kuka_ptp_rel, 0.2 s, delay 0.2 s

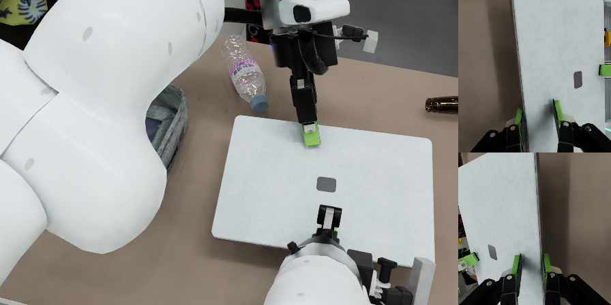R joints 148 48 -84 -141 19 161 145, 376 9 73, 66 -7 -74, -75 -3 -66, 31. L joints -32 47 25 -65 -45 78 74, 550 56 79, -55 -34 -76, -80 -5 60, 40. Camera 27 58 747, 56 14 -81, 24 -97 0

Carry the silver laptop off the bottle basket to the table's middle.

R: PTP_REL {A1 -0.49, A2 0.51, A3 1.31, A4 -1.17, A5 0.87, A6 1.47, A7 0.69}
R: GRIP(0.0)
L: PTP_REL {A1 0.13, A2 1.79, A3 -0.84, A4 1.80, A5 0.01, A6 0.21, A7 -0.23}
L: GRIP(0.2)
